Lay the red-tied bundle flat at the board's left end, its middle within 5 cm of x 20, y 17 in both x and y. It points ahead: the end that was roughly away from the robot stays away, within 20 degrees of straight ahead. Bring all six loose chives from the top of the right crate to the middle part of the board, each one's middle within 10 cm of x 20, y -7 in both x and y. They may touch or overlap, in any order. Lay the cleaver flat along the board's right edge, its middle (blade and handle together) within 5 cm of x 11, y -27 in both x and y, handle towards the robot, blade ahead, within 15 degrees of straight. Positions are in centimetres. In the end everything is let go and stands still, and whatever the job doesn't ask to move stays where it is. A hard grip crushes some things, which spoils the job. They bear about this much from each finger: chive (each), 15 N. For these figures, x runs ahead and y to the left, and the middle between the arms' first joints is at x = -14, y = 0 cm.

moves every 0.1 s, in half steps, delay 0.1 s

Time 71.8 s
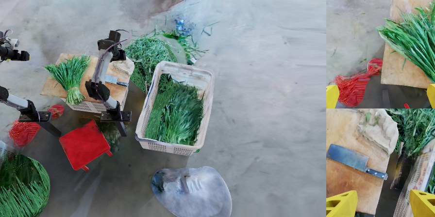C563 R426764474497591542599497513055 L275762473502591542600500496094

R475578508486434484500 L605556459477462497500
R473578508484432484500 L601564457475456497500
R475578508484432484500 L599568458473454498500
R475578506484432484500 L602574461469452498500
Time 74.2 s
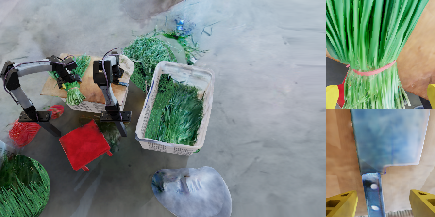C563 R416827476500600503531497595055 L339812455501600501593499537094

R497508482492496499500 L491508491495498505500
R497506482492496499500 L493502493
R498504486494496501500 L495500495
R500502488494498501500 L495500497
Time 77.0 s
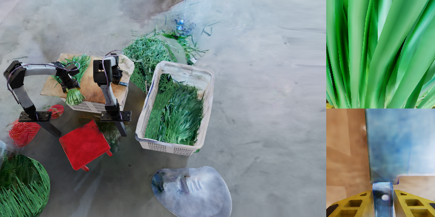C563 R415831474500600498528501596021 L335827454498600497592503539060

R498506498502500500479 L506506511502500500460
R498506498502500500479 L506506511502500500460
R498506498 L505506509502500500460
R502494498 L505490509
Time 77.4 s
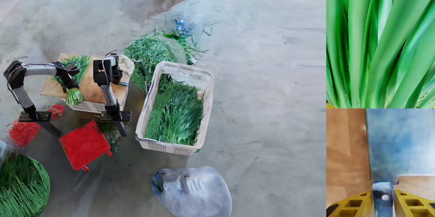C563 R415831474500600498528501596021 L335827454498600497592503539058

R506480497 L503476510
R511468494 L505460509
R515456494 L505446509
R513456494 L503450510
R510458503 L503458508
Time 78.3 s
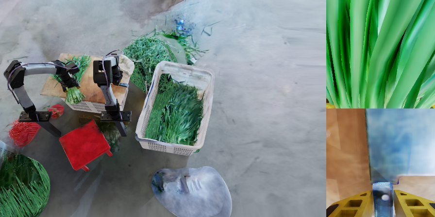C563 R416829471500600495528505596021 L336824454498600495592504540058

R505472518510498501490 L501468508506502497490
R504482512 L501472506506502497490
R503494504 L501478506506502497490
L503486506506502497490
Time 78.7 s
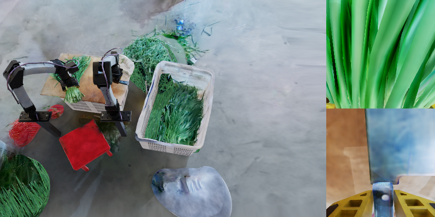C563 R416825473500600500528500596021 L335822455498600495592504539058

L507492507
L509496509
L509498509
L509498509
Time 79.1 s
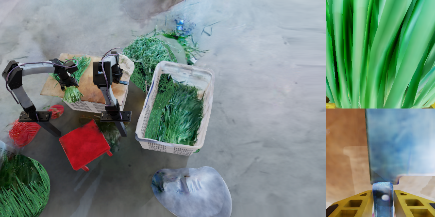C563 R416825473500600499527501596021 L335821454497600496592504538058

L509498509
L507500509
L505500507
L505500507
L505500505
L505502503
L503502504
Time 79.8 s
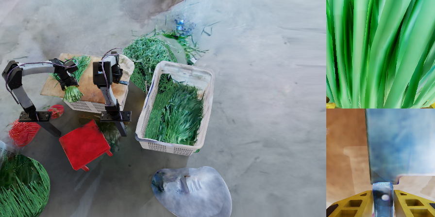C563 R416825473500600499527501596021 L335820455498600497592503539058

hold
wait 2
R496502488500518500490 L479502509500508500490
R493502479500534500490 L458502516500514500490
R489502465500548500490 L427502525500524500490
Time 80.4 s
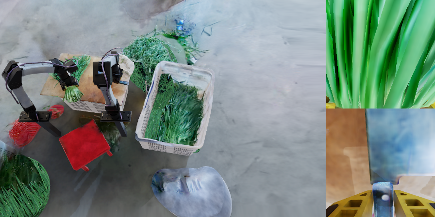C563 R416825473500600499530501595021 L335820456499600497592502539058

R488500455498556500490 L401506526500532502490
R485500454498560500490 L386510522497536505490
R484500456498560500490 L383512519495540507490
R483502452498562500490 L395518515495540507490
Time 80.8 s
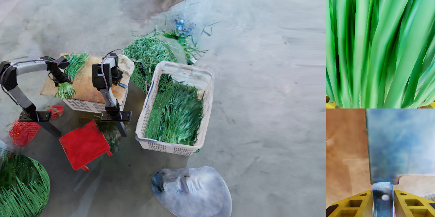C563 R415825468500600500553500585021 L322819462501600500596499528058

R483502452498562500490 L408524509495540507490
R483502452498564500490 L436534501493530505490
R485504454498564500490 L459544496492522503490
R487504451496564501490 L480548491494514501490
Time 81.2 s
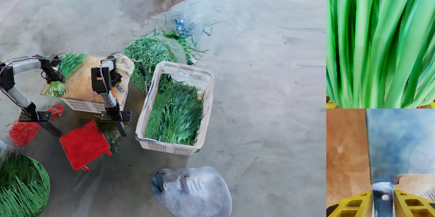C563 R413824463500600500574500567021 L309820465498600500599502514057

R487504451496564499490 L492548489492508499490
R487504451496564499490 L498540488492504497490
R487504449496564499490 L500534488489504495490
R489506449496564499490 L500532486489504495490
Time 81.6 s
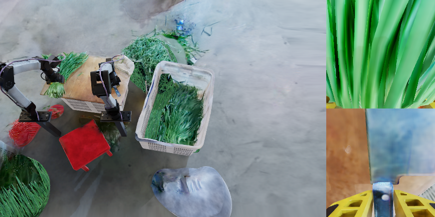C563 R411824458500600500590500543021 L307823466497600502599503511057

R491506451496564499490 L500530486489502495490
R492512455496564499490 L502530484489502495490
R494516458496564499490 L502530484487502496490
R495526464495548497490 L504526483488502498490
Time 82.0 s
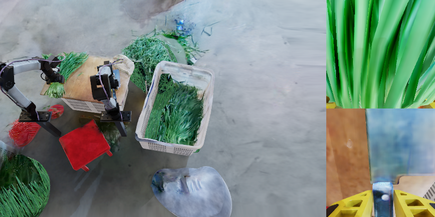C563 R409825452499600500599501515021 L307823466497600503599502510057

R496532470497532496490 L502520486490500497490
R497534480499518496490 L502512486492500499490
R501532490502512498490 L500506486494500499490
R502522500504508497490 L500502488494500499490
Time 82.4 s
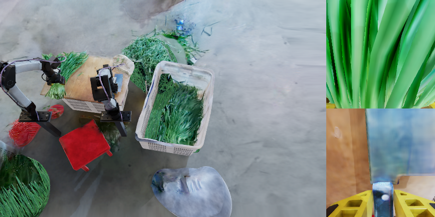C563 R408828447499600496600501500021 L307826466498600501600502510057

R502514500504504497490 L500502488494500499490
R504512499 L500500488494500499490
R505512495 L500500488
R505512491 L500500488
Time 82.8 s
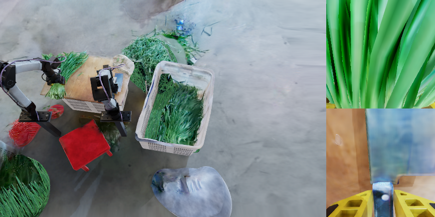C563 R407829448499600500600501499021 L307826466498600500600502510057

R505510491 L501500490
R505508491 L501500490
R501504496 L501500490
R502502498 L501500492
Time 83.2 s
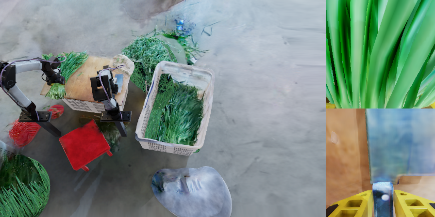C563 R407830448499600499600501498021 L307826466498600500600502510057

R504502497 L501500492
R504502497 L501500492
R504502497 L501500492
R504500497 L501500492
R504500497 L499500492
R502500498 L499500494
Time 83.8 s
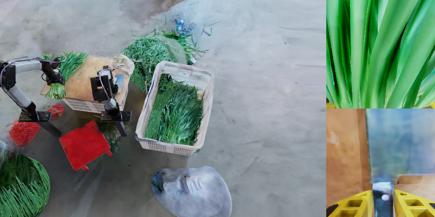C563 R407830448499600499600501498021 L307826466499600500600501510057

L499500494
L499500494
L497500494
L497500496
L497500496
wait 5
R502500498498500500522 L498500500500500502538
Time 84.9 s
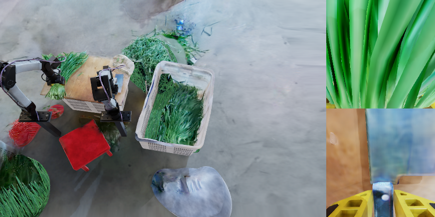C563 R407831448499600500600501498021 L307826465499600498600501510057

R502500498498500498522 L498500500500500502538
R500500498498500500518 L498500502500500502532
R498498502 L496500517509500505500
R497498507 L497500523513500504500
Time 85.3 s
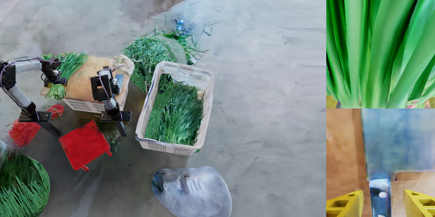C563 R408831446501600497600499498042 L307826462500600493600500510093

R497498507 L497500523513500504500
R495498507 L497500521510500503500
R497498507 L498500516508500503500
R497498507 L497500510
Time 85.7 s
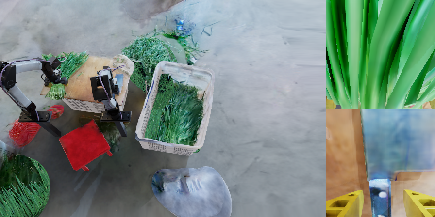C563 R408831446501600497600499498042 L307826464500600496600500509093

R497470507504502501500 L499474506506500501500
R497440507504504501500 L498450502506502501500
R533416503502510502480 L498414500510504501500
R570412492498514500480 L498386502514506500500
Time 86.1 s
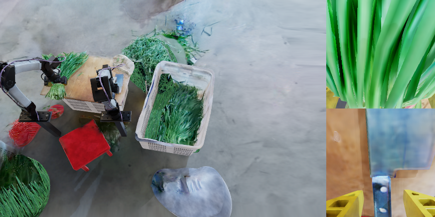C563 R408826449499600501600501497037 L307824465499600499600501509093

R611444474492514497489 L484374498514506500500
R624474462488506498500 L468378490510508503500
R632494461486498500500 L441386484507508505500
R635498471490494499500 L421390483507510507500
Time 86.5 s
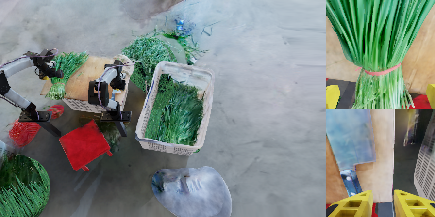C563 R425817448499600502598501481022 L306805467501599511600498507093

R645500479494492501500 L403394484507510507500
R651502483496490501500 L400396482509514507500
R659510479500490498500 L406404481509516505500
R660516477502490498500 L415410482507518505500
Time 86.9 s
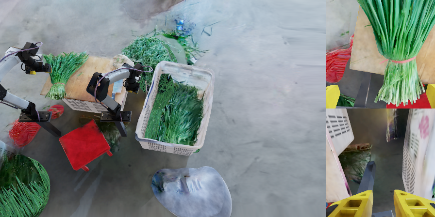C563 R449817444498600499596502473022 L292788467499598518600500508093

R657528466502492498500 L433426483505520503500
R656538460502496498500 L449438485504520501500
R648550449501496496500 L466454485502518500500
R643560441499498496500 L476462487502516498500
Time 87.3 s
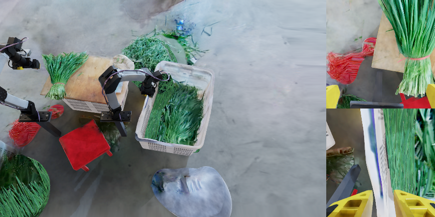C563 R475821437498600499595502468022 L279777467496597522600503505093

R634570431499500496500 L490472489503514495500
R631576425500502498500 L501482492501512496500
R624582418500502498500 L507488495501510494500
R621584416500502498500 L510488497503508493500
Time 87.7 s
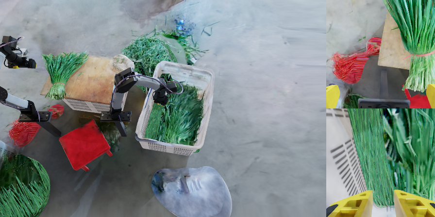C563 R496832425498600499593502462022 L276775465496597522600504501093

R615590415500502498500 L508488499503506493500
R611592416500504498500 L508488499503504493500
R589598429500502498500 L506488499503504495500
R567604444500502500500 L504492499
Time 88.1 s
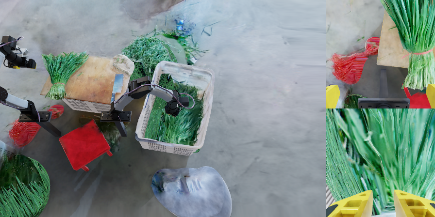C563 R516845411499600500590501457022 L277774465498597523600503499093

R534600469 L502496500
R518596485
R506582497
R504570497
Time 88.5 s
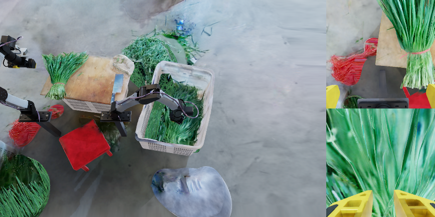C563 R522859405499600500589501455022 L277773465499597523600501498093

R504558499
R502550500
R500544500
R498540498
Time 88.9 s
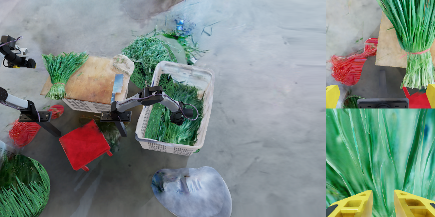C563 R523866405500600500590500456022 L277773465499597523600501498093

R496536499
R494534499
R492530499
R490526499
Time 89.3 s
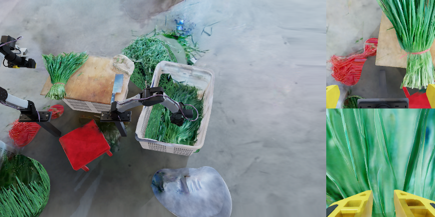C563 R524869405501600500590499456022 L277773465499597524600501498093

R490522499
R490520499
R488520500
R488520500
R490520499
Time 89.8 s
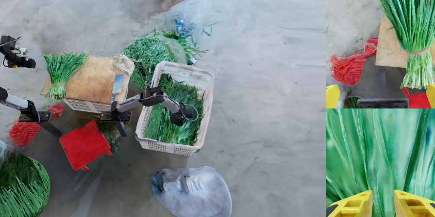C563 R524870405501600500590499456022 L277773465499597524600501498093

R492514499
R498504498
hold
hold
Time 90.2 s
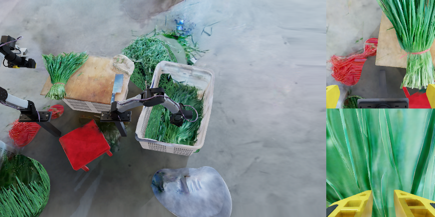C563 R523871405499600500590501456022 L277773465499597524600501498093

R500506500
R502510500
R502510500
R502510500
R500510500
R502510500
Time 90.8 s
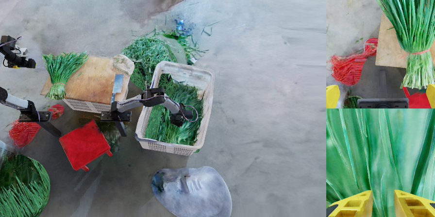C563 R523872405498600500590502456022 L277773465499597524600501498093

R500510500
R498508498
R498508500
R498508500
R498508500500500500484
R498506500500500500484
R494508503500500502494
R486508504
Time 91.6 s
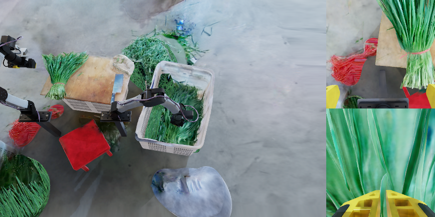C563 R525872404501600499590499456005 L277773465499597524600501498093

R486506504
R486506504
R486486504
R486466504
R486432502
R486396502
R486374502
R496362503
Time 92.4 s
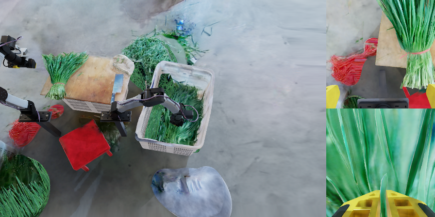C563 R523869404498600499590502456005 L277773465499597523600501498093

R502388502
R500420502
R500442502
R505448503
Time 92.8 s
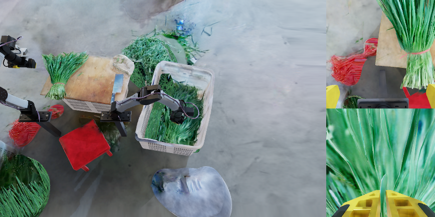C563 R522859404497600499590503456005 L277773465499597524600501498093

R508448503
R510448503
R512450502501500492500
R516458502501500492500
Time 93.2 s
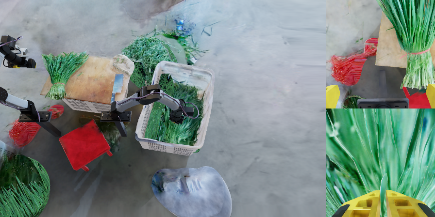C563 R521857404496600499590504456005 L277773465499597524600501498093

R512476502
R502496502
R494508503
R494508503
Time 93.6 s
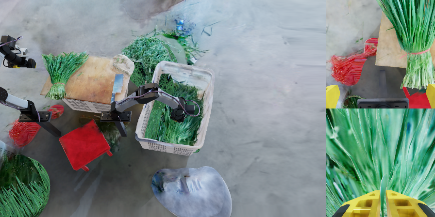C563 R524852404499600499590500456005 L277773465499597524600501498093

R494508503
R494508501
R494508501
R496508501
R496508501
R496508501
R496508499
R496508499
R496508499
R496508499
R498506500
R498506500
R500504500
R500504500
R486494516500498500500
R472482532500496500500
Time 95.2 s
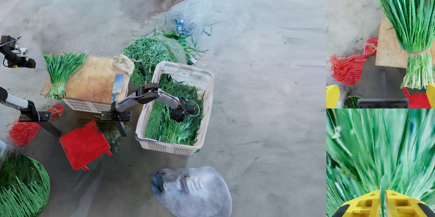C563 R523852404499600500590501456005 L277773465499597524600501498093

R446458564500492500500
R442424587501488494500
R444392603500488486500
R445384609502488484500
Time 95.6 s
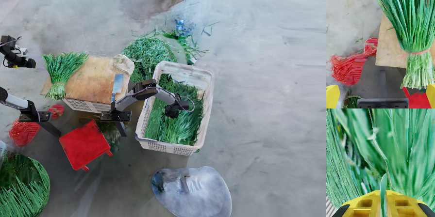C563 R511851414492600499593507463005 L277773465499597524600501498093

R435392608502490486500
R420402604501492492500
R407408602501494496500
R405410600500494498500
